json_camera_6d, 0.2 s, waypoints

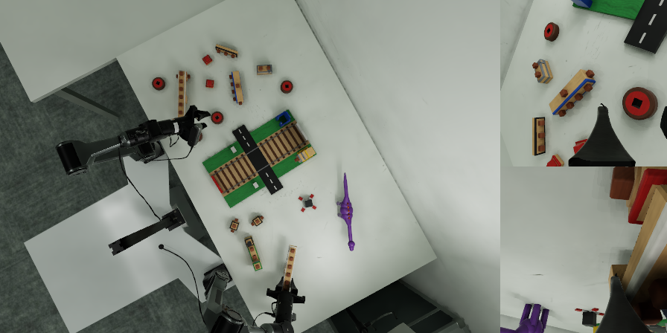R 146 455 1256, 17 -47 86, -98 -18 10, 31. L -171 -177 1205, 70 -27 66, -33 70 63, 47. Camera 1331, 0 -4 -100
{"right": {"position": [0.146, 0.455, 1.256], "rotation": [-0.105, 0.864, 0.493, -0.979, -0.176, 0.099], "gripper": 0.031}, "left": {"position": [-0.171, -0.177, 1.205], "rotation": [0.637, 0.658, -0.401, -0.325, 0.701, 0.634], "gripper": 0.047}}

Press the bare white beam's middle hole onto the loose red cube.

{"right": {"position": [0.146, 0.457, 1.265], "rotation": [-0.132, 0.884, 0.448, -0.983, -0.174, 0.055], "gripper": 0.000}, "left": {"position": [-0.171, -0.177, 1.204], "rotation": [0.636, 0.659, -0.400, -0.325, 0.700, 0.636], "gripper": 0.047}}
